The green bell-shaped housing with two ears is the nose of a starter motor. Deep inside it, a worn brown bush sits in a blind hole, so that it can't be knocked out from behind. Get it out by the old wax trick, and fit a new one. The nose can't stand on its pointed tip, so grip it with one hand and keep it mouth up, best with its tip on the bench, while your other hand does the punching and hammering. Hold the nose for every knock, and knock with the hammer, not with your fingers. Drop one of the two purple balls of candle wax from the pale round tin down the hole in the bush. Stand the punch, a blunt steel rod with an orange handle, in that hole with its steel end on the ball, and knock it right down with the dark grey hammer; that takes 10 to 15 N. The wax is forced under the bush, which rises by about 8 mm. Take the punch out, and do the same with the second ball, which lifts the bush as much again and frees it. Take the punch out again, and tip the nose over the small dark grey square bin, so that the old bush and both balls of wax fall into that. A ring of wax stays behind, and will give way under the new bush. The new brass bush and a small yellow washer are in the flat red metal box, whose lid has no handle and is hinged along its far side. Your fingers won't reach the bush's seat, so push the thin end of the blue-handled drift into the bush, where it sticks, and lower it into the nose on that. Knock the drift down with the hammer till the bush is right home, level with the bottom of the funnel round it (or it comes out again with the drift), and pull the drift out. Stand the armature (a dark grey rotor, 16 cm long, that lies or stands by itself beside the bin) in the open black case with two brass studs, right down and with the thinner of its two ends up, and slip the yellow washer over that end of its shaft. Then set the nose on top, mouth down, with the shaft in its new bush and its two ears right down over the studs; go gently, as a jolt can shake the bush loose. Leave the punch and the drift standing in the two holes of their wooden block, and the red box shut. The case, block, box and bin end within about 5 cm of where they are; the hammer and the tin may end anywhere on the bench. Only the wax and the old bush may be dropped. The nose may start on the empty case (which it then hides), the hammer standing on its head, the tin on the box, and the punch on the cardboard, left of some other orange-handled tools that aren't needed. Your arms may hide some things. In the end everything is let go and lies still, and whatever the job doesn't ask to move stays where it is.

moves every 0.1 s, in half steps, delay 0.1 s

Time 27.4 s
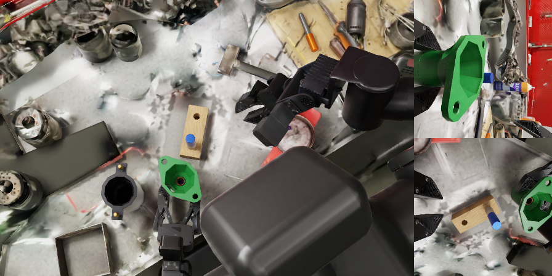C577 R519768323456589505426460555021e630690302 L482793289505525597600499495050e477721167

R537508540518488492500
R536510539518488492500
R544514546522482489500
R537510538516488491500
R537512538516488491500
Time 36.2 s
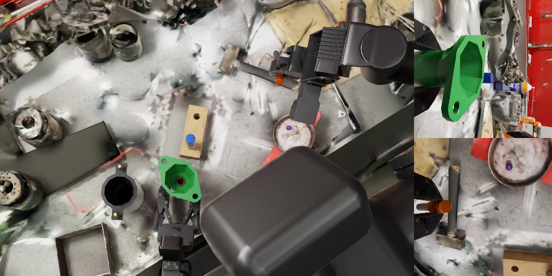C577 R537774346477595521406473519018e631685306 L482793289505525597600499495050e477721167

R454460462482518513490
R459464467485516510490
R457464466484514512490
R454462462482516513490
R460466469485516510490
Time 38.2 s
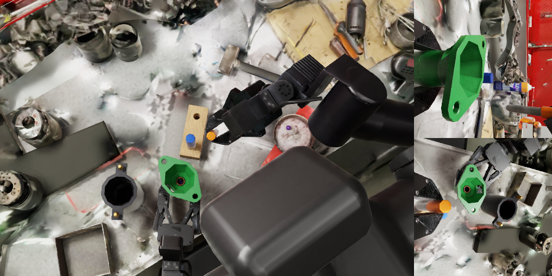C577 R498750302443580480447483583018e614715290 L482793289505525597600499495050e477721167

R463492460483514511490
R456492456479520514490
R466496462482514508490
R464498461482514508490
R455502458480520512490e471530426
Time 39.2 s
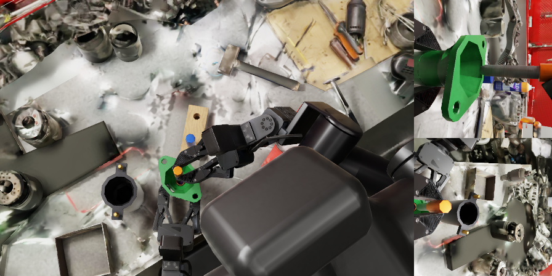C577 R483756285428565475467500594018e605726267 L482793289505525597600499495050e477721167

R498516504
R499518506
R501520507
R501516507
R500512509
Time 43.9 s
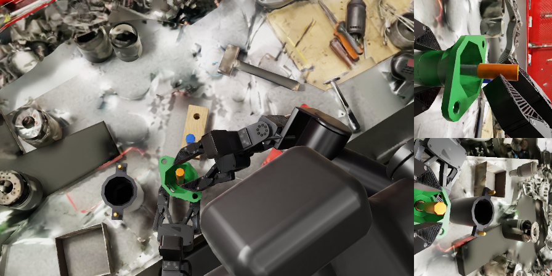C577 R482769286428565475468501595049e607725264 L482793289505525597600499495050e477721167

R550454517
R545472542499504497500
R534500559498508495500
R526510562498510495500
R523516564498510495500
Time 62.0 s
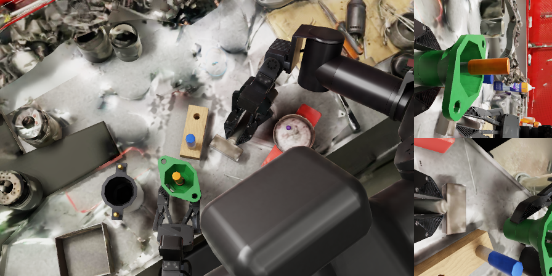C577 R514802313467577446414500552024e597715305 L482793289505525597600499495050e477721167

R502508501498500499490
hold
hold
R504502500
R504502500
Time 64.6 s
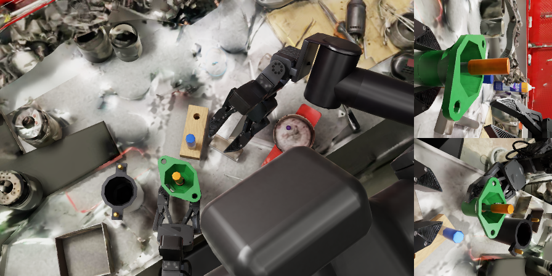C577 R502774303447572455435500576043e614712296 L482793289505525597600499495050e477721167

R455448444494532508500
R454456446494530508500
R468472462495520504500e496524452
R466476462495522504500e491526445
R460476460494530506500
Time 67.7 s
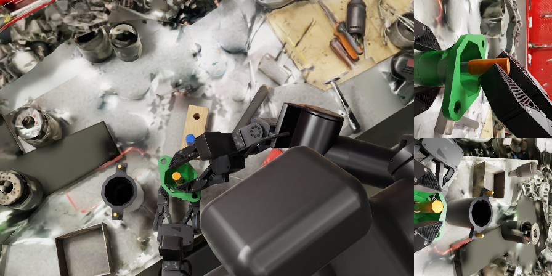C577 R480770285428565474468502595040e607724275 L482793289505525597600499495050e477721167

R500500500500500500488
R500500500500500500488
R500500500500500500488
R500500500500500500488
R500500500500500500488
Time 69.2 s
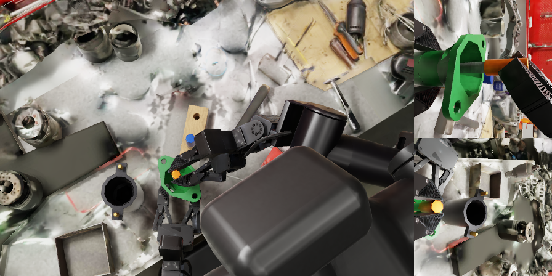C577 R480763285428565474468502595018e606724277 L482793289505525597600499495050e477721167

R499446502
R498424504
R496412520
R499414536
R506440557504502505500
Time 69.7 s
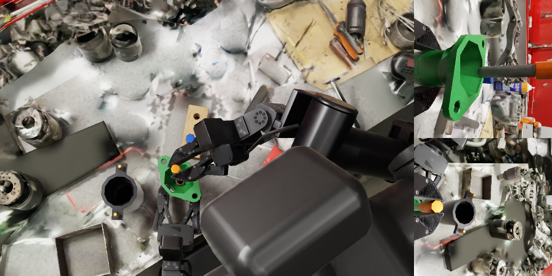C577 R481747288429565473468504595018e604724282 L482793289505525597600499495050e477721167

R508464570504502505500
R516484572
R515500574
R516514572504502502500
R517522570
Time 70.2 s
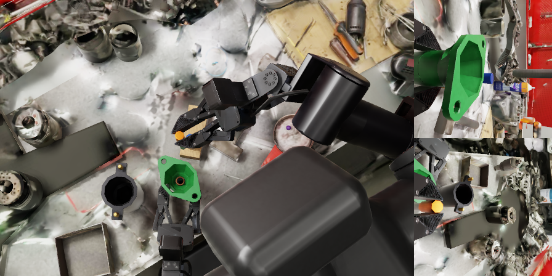C577 R483743305427564476468500595018e604722288 L482793289505525597600499495050e477721167

R519534562500504500500
R518542560
R518546555
R518550551499504497500
R516550542
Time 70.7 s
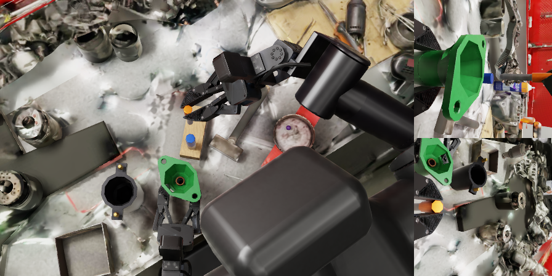C577 R487752319426564477470500595018e606720289 L482793289505525597600499495050e477721167

R513542534
R512534529
R507518517
R504516509
R502518505500502500500
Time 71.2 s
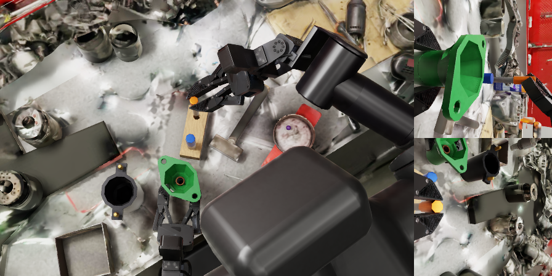C577 R489761326427564478471500596018e607720289 L482793289505525597600499495050e477721167

R502520505
R501516503
R503514504
R501512503
R501512503
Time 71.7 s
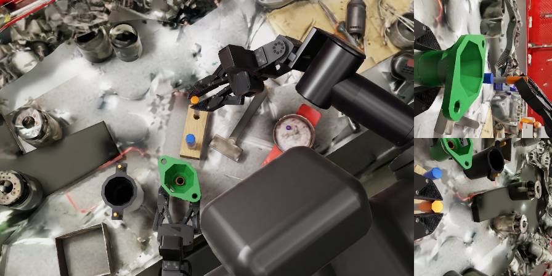C577 R489765327427565479472500596018e606720288 L482793289505525597600499495050e477721167

R501512503
R501510503
R500506500
hold
hold
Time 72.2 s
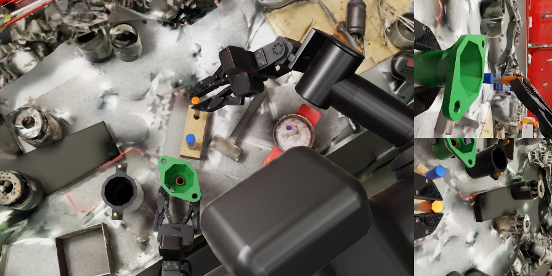C577 R490768327427565479472500596018e606721288 L482793289505525597600499495050e477721167

hold
R500510500
R502520501498500504500
R504526500
R506526501497502505500
R502516501
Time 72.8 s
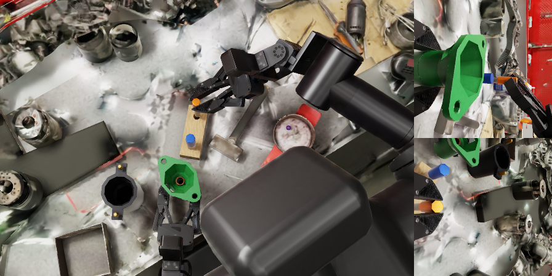C577 R490771327425563478472500596018e606721287 L482793289505525597600499495050e477721167

R503512499
R499510502
R500516500
R500518500
R498514499
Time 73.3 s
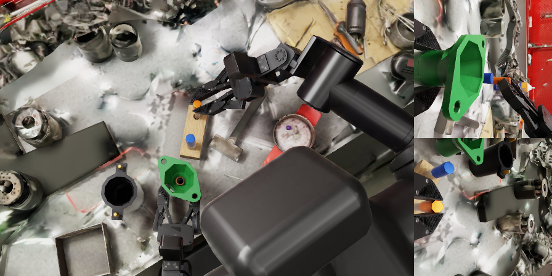C577 R490776327424561478472500596018e606722286 L482793289505525597600499495050e477721167

R500514500
R500512500
R499512502
R499512502
R500508500
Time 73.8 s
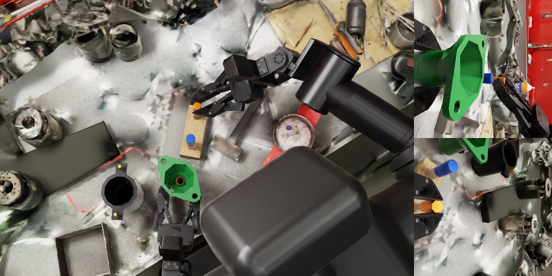C577 R490779327424562478473500596018e605722286 L482793289505525597600499495050e477721167

hold
hold
hold
hold
R500500500500500500522
R500500500500500500522
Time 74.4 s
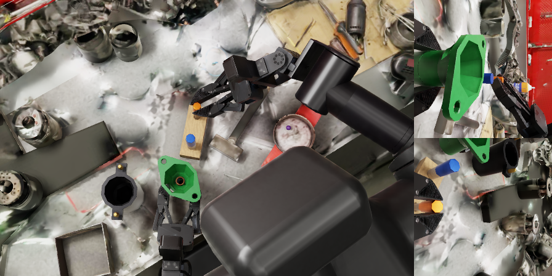C577 R490779327424562478472500596022e605722286 L482793289505525597600499495050e477721167

R500500500500500500517
R500500500500500500507
R524476506
R549452515
R567460511500504496500
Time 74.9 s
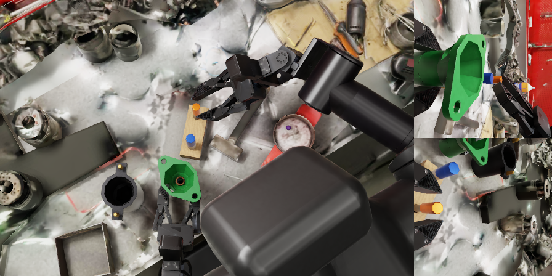C577 R493776328424561478472500596039e607721285 L482793289505525597600499495050e477721167

R573478496500508496500
R565486485498510495500
R568498484499510493500
R571502481499510493500
R573508482499510493500
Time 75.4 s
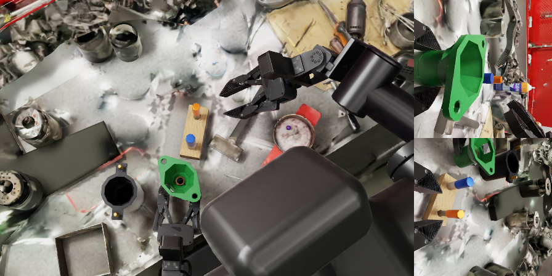C577 R511771326425565485481501598039e622714278 L482793289505525597600499495050e477721167

R571514481500510491500
R572520479500508491500
R569520478500508491500
R568524482501508489500
R567526481501506489500
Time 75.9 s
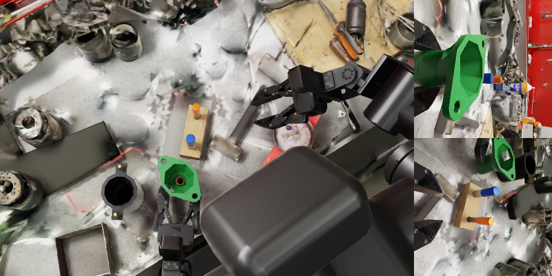C577 R528775322429570491489501599039e631707268 L482793289505525597600499495050e477721167

R561526483500506491500e519478460
R541518488499504493500e510488473
R531516489
R530514491500502496500
R533518493501502494500
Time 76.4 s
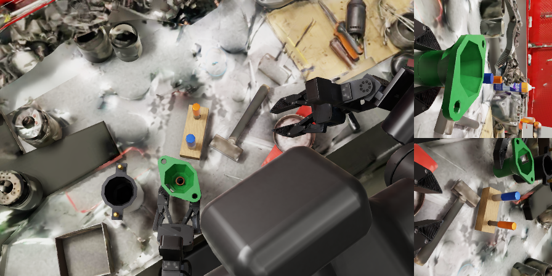C577 R538780319433574494492501600039e635702261 L482793289505525597600499495050e477721167

R526514494501502494500
R521512495
R515508497
R514508499
R514508499501502498500
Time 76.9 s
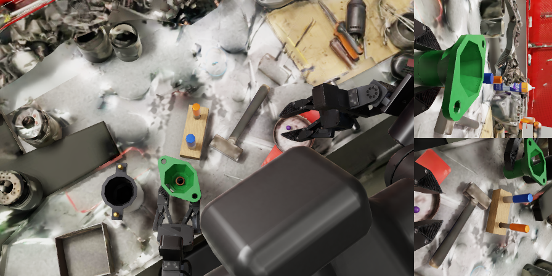C577 R543783318435576494492501600039e637700259 L482793289505525597600499495050e477721167

R514508499
R513506498500502496500
R512506499
R503500499
hold
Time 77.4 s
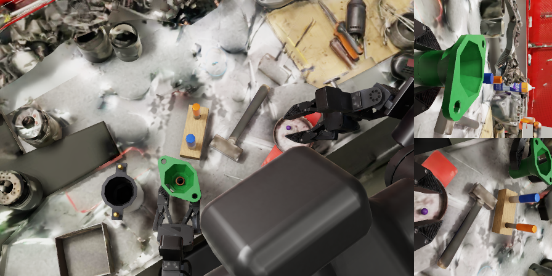C577 R545784318436577496494501600039e637700258 L482793289505525597600499495050e477721167

hold
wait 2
R503514506500500500489
R503524511500500500489
R502526510500500500491
R498518508
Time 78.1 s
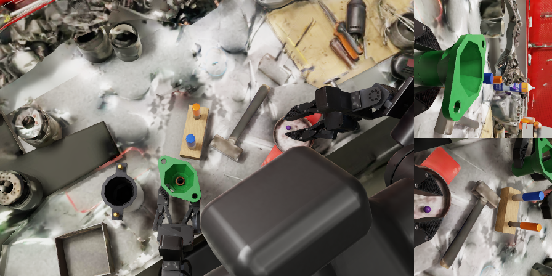C577 R546788319436577496494500600030e636701259 L482793289505525597600499495050e477721167

R500516504
R499514502
R500514500
R498512499
R498512499
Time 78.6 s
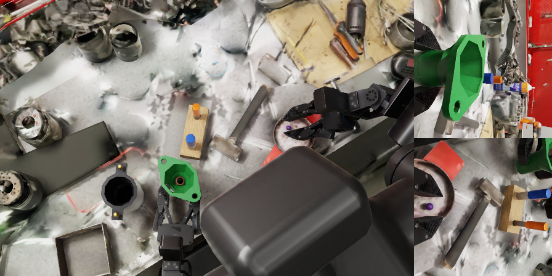C577 R546791320436577496494500600028e635702260 L482793289505525597600499495050e477721167

R498512499
R500508500
R500506500
R503506499
R504506497
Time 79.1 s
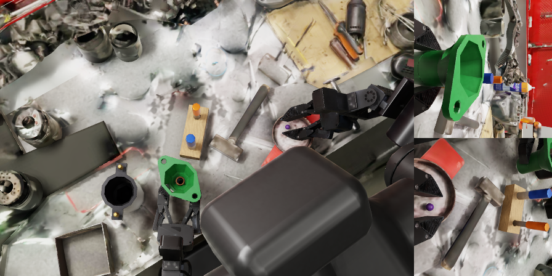C577 R545792320436576496493500600028e635703261 L482793289505525597600499495050e477721167

R504506497
R504506497
R504506497
R504506497
R504506497
R503506499
R503506499
R504506497
R504506497
R504506497
R504506497498500499472
R504506497498500499472
R507506499501500498481
R509508500501502498491
R509508500499502497491
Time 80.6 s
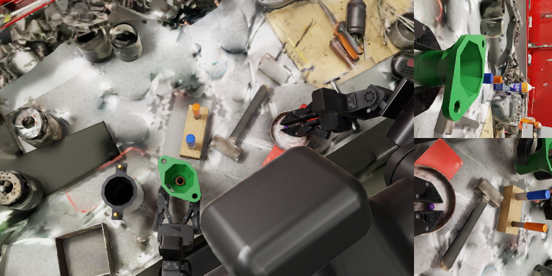C577 R544792320435576496493499600010e635703260 L482793289505525597600499495050e477721167

R508508502499500497491
R497470496
R490432490
R451414474500492500491
R425422462500490500491
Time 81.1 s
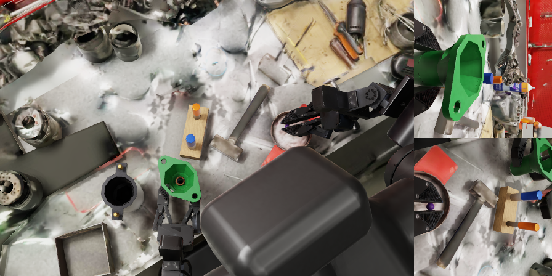C577 R543784318437577495493501600010e636701260 L482793289505525597600499495050e477721167

R420438462502490501491
R429452467503490504491
R435460470501490503491
R456474481502494501491
R452476479502492501491
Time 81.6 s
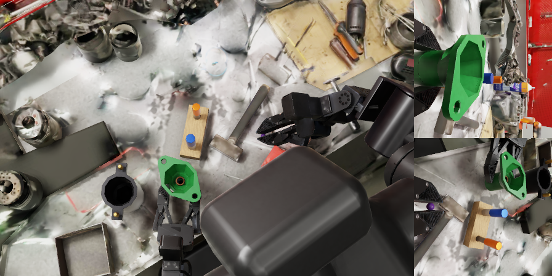C577 R526772309438578491486500599010e634704265 L482793289505525597600499495050e477721167

R443478472500492500491
R429470467501490503491
R450478478503494504491
R449484477503494504491
R441490471500492500491
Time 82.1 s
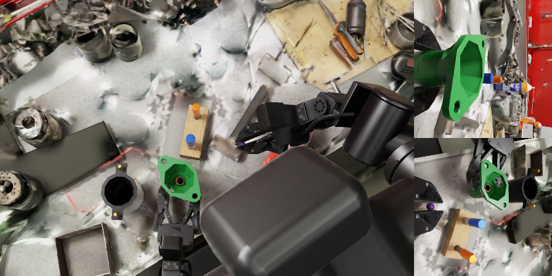C577 R514770303439579489482500598010e627710271 L482793289505525597600499495050e477721167

R427484463499490502491
R449484477501492503491
R450488475501492503491
R441494471502494501491e447534519
R428494461499492502491
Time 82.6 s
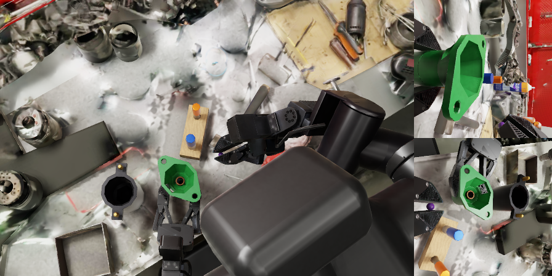C577 R500768296441579486477500597010e617717278 L482793289505525597600499495050e477721167

R452494472499492502491
R453494477501492503491
R448500475500494500491
R445498471499492502491
R453496477499494502491
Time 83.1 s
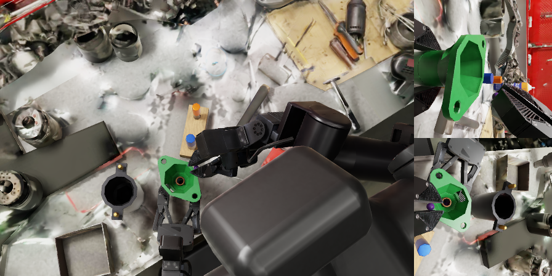C577 R487769289441579482471500596010e605723281 L482793289505525597600499495050e477721167

R471498487
R479504489500496500491
R484510492
R484510492
R486508492
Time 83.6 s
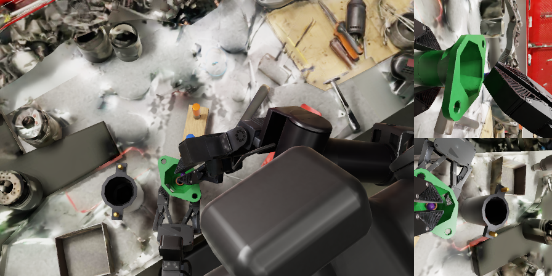C577 R482771286442579481470501595010e599726283 L482793289505525597600499495050e477721167

R488506493502498501491
R488504496
R488504496
R488504496499498502491
R489502494
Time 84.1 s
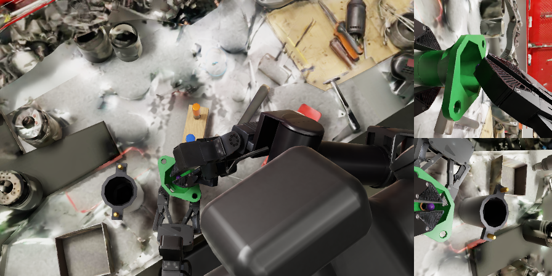C577 R480773285442579481469500595010e597726282 L482793289505525597600499495050e477721167

R493500496
R497498496
R498496499
R498496499
R499496497
R499496497
R498496499
R498496499
R499496497
R499496497
R498496499
R498496499
R499496497
R503504499
R506510501
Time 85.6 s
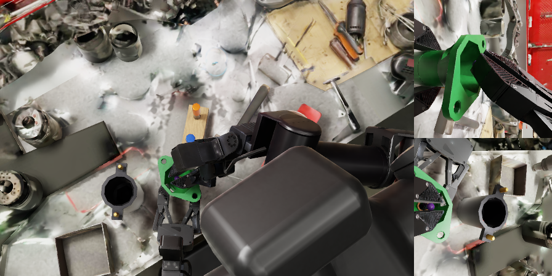C577 R479774285442579481468500595010e597726282 L482793289505525597600499495050e477721167

R512514502
R508508502
R503506499
R500508500
R501510498
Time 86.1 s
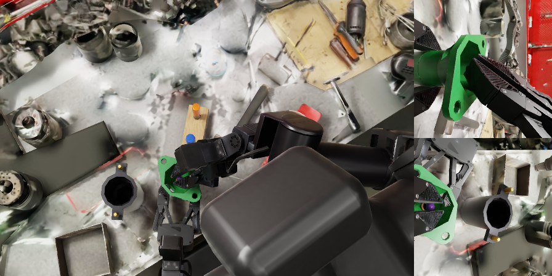C577 R481777285442579481468500595010e598726281 L482793289505525597600499495050e477721167

R500510500
R500508500
hold
hold
hold
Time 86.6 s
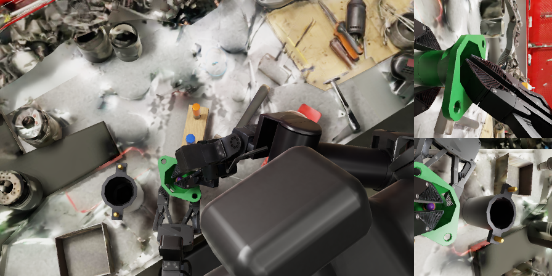C577 R481779285442579481468500595010e599726280 L482793289505525597600499495050e477721167

hold
R501498498500498500514
R500498500500498500513
R501498498500500500510
hold
R504498497
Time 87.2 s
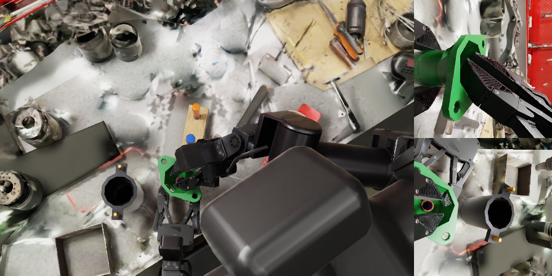C577 R480778285441579481468499595020e599726281 L482793289505525597600499495050e477721167

R504496497
R504460505
R506426510499502502500
R506436540502510508500
R517466561502518510500
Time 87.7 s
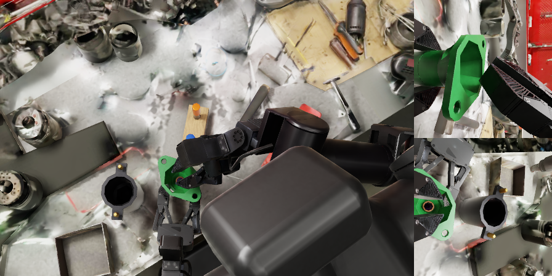C577 R482768288440578482471500596021e600725281 L482793289505525597600499495050e477721167

R530486568498520508500
R530494568497520510500
R529502572500522509500
R531510569499522506500
R529514565498520508500
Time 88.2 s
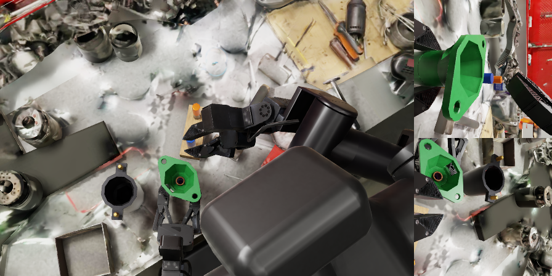C577 R488766306431572493489499599021e607724274 L482793289505525597600499495050e477721167

R529520565500520509500
R529524561498520508500
R519516537497512505500
R515516531498510504500
R512516529500508504500
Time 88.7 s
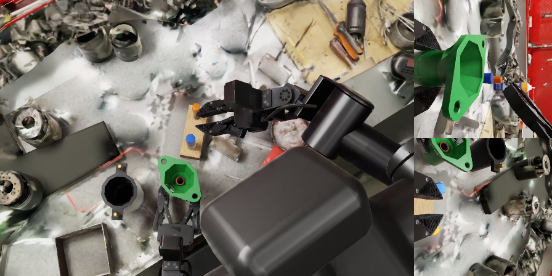C577 R494770319426567502502499600021e610723267 L482793289505525597600499495050e477721167

R513518527501508503500
R508514523499508502500
R505510516498506504500
R506506514
R505506512499504502500
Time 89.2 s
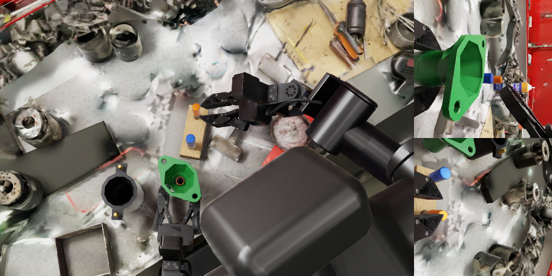C577 R496774325425566506508500600021e610724265 L482793289505525597600499495050e477721167

R503504511
R503506511499504502500
R503506511
R502504508
R500500504
